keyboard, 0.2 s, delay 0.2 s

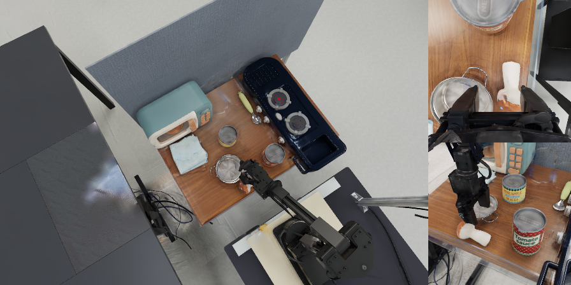R 114 811 90, 7 100 3, 57 -2 -82, 47. Camera 889, 0 97 24, 100 0 0

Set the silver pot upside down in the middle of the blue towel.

> a35 f5 w5 i3 e5 l11
